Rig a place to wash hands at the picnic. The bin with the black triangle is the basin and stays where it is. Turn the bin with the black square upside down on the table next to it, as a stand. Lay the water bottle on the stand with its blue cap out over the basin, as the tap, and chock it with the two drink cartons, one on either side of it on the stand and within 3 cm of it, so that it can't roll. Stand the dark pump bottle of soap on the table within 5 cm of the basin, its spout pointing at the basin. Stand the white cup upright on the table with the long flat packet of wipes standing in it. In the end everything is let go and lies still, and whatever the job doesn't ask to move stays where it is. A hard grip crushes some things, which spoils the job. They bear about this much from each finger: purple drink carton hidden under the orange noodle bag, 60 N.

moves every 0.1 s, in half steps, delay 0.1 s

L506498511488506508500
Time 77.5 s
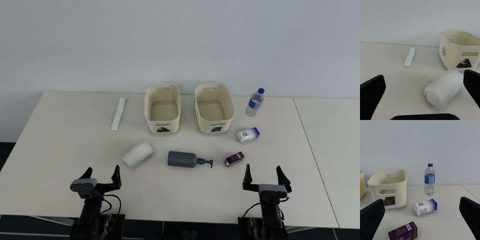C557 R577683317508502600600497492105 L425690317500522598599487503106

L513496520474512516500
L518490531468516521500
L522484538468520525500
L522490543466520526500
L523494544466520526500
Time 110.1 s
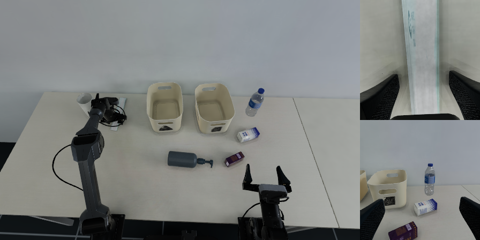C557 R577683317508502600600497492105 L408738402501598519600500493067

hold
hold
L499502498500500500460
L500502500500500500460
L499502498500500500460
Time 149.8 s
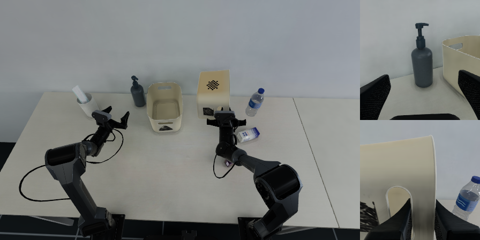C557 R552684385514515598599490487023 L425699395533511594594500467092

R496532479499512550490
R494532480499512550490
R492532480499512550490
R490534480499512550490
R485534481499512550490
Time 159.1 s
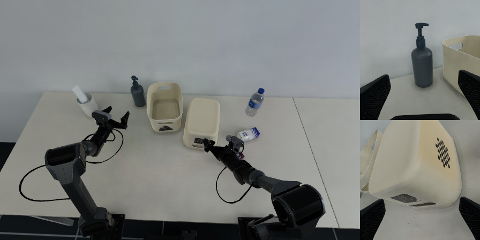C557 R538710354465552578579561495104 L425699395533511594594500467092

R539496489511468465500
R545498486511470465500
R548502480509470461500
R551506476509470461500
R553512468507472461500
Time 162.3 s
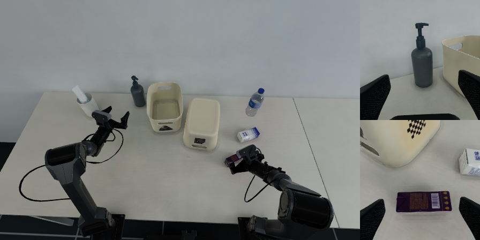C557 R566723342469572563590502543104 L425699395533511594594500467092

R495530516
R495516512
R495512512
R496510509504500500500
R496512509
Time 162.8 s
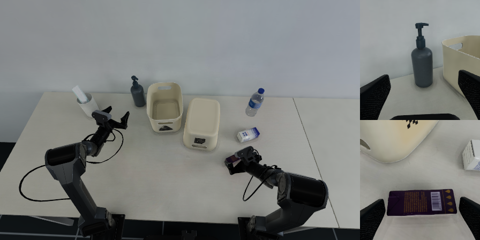C557 R566730344469571563591501542104 L425699395533511594594500467092

R496512509
R497512511
R496512509
R496506509
R496500509
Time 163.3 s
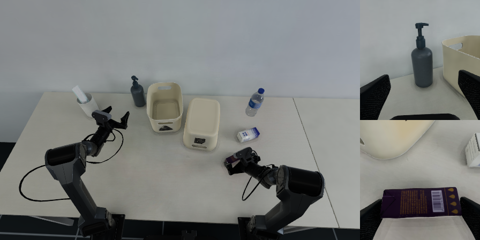C557 R566734344470572563591501542104 L425699395533511594594500467092

R497496506
R497494506504502500460
R497494506504502500460
R497494506504500500460
R498494505503500501460
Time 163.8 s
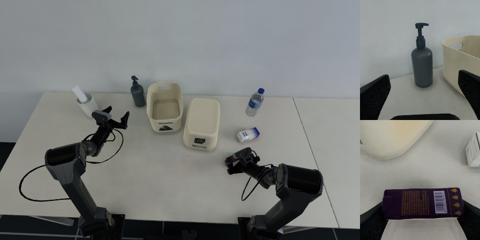C557 R565734345470571564591501541087 L425699395533511594594500467092

R497494504503500501460
R497496504503500501460
R497496504
R499496503
hold
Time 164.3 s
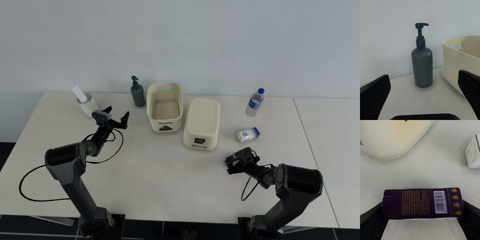C557 R565734345470571564591500542086 L425699395533511594594500467092

hold
hold
R500476500
R497452499
R500432518500504500490
R505424540503508496490
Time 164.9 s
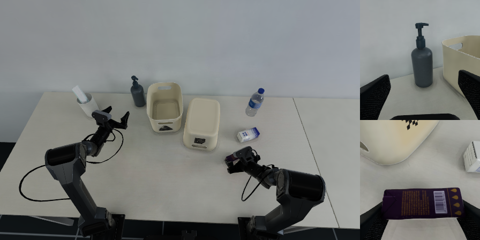C557 R565729345470570565591501542086 L425699395533511594594500467092

R514414576507518492490
R519408598511526490490
R519404612514534493490
R517402615517538494490
R513402613514542497490
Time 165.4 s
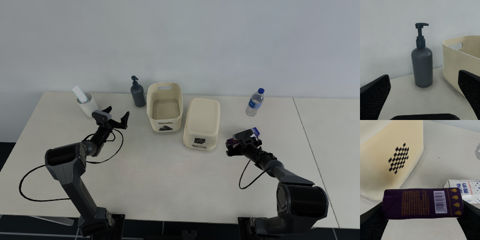C557 R565711364482566573596494529086 L425699395533511594594500467092

R511404609512548501490
R512414597505552506490
R512420588502554508490
R501428580496552509490
R492436576490548507490
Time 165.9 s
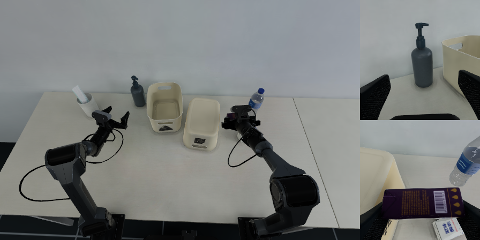C557 R565695385505562578600495497086 L425699395533511594594500467092

R473448566488540508490
R460458557488530508490
R462470540491520505490
R453476536492514502490
R446476535494510501490
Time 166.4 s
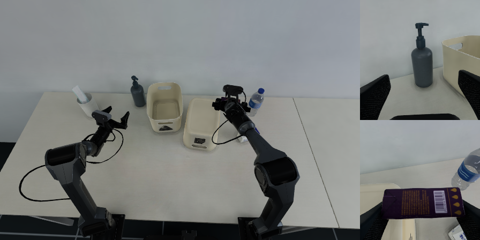C557 R557688397516567572598500479086 L425699395533511594594500467092

R440476536494510501490
R432484530496506502490
R428492526
R427496524498504501490
R452494516
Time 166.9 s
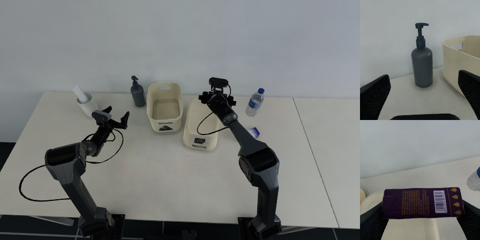C557 R540688405517570569597500477086 L425699395533511594594500467092

R466506509
R476514506
R479518507501506502490
R483514506
R494508505
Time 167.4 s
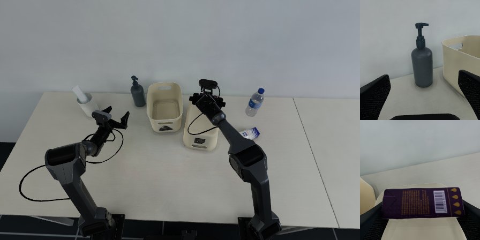C557 R533694406516572567597500476086 L425699395533511594594500467092

R500502504505504497490
R505500506505504497490
R507502505
R508506503
R508506503
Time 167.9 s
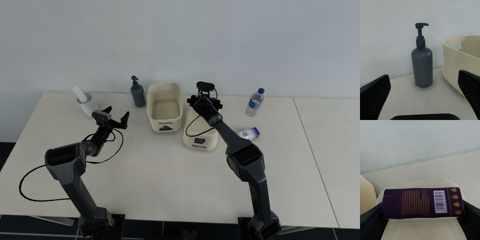C557 R531698406516572568597501476086 L425699395533511594594500467092

R508506503
R507504501
R509504500
R508504498
R508504498
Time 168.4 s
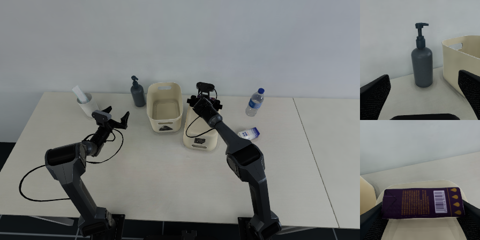C557 R531698407516571569597501476086 L425699395533511594594500467092

R508504498
R508504498
R508504498
R508504498
R508504498
R506504499
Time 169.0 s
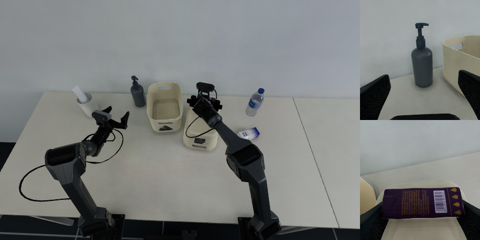C557 R531698407517570569597501476086 L425699395533511594594500467092

R506504499
R506504499
R505504497
R505504497
R506502499
R504502498
R504502498
hold
R503502501500500500519
R503502501500500500519
R502502499500500500516
R495492503
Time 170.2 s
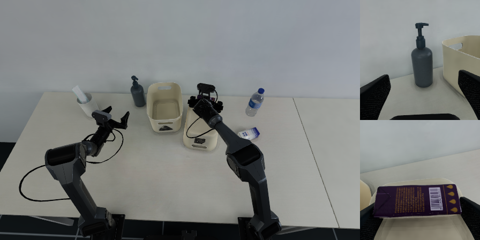C557 R533700406519571567597499474104 L425699395533511594594500467092

R491488505
R491490505
R491490505
R491490505
R491490505
R493492504
R494496501
hold
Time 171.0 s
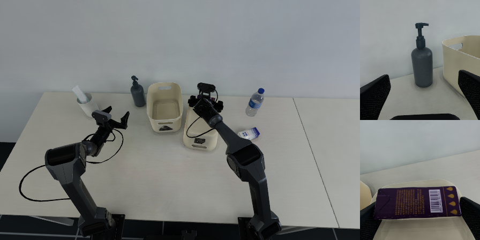C557 R533699406518571568597500475104 L425699395533511594594500467092

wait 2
R497480490
R497458481
R494432471
R494412463
R526408459494500497494
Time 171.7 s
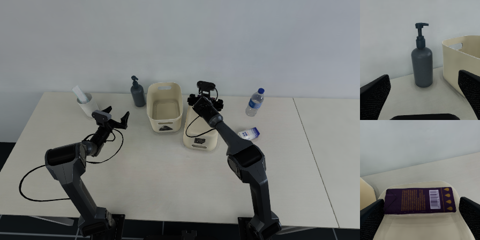C557 R532692405518570569597500475104 L425699395533511594594500467092

R559414458489500492494
R584444463486502489483
R600470471484506490486
R601488477484508490492
R569504480486506494500
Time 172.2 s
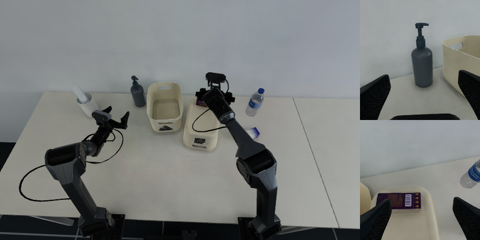C557 R543677399521572566597495475086 L425699395533511594594500467092

R567516477487510496490
R572524474486514498491
R584530470485520501495
R584542470487530505500
R576552468488538508500
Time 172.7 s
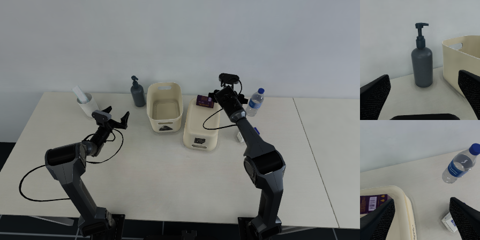C557 R557680396528576559594491467076 L425699395533511594594500467092

R560560469492546511500
R554562470495548512500
R548566471498550510500
R544572473498550510500
R541578470497550508500
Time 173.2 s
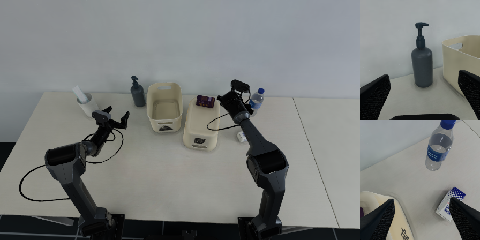C557 R568691391539579547579497439076 L425699395533511594594500467092

R541578470499550507500
R544578464498552505500
R549578459498552505500
R553580455496552505500
R553576455495548503500
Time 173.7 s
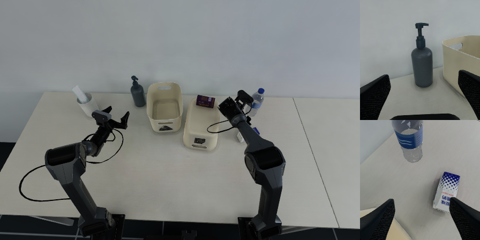C557 R574705386547581535556503417076 L425699395533511594594500467092

R545562461494538501500
R539554466493528499500
R534548471493520499500
R532546475495518498500
R527542479495514498500
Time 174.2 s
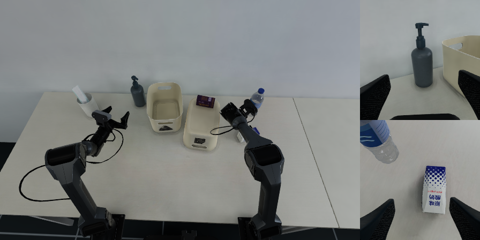C557 R581714381552582524540502408076 L425699395533511594594500467092

R523536484495512498500
R519530485495510498500
R519528485495510498500
R520526483495508498500
R520528483495508498500
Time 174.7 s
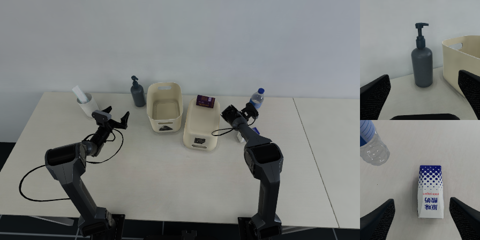C557 R583718380553582522535502406076 L425699395533511594594500467092

R519526484495508498500
R515522485495506498500
R513516486495506498500
R511514487495504498500
R511512487495504498500
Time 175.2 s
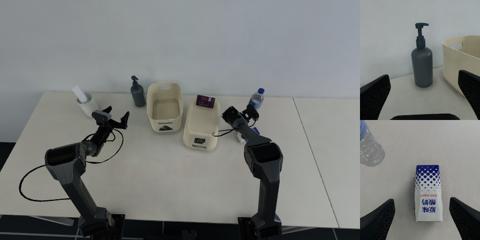C557 R584720380554582521533502406076 L425699395533511594594500467092

R511512487495504498500
R511510487495504498500
R510510488
R506506490
R503502494
R502500495
R503500496
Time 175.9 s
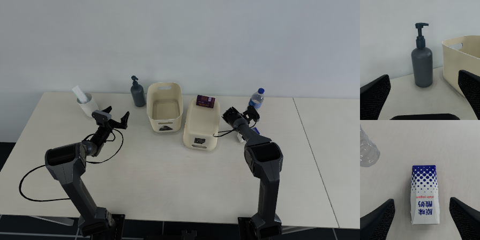C557 R585721378554582518532500405076 L425699395533511594594500467092

hold
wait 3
R513520503
R522538502500504500500
R521540505
R515538508
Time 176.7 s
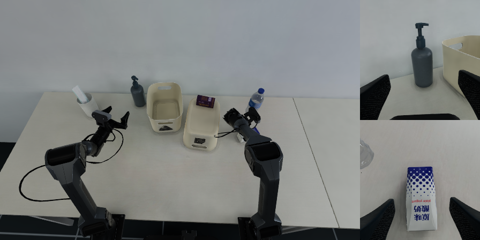C557 R587725377555582516530498405076 L425699395533511594594500467092

R510534511
R508530512
R507524510
R505520509
R505518509
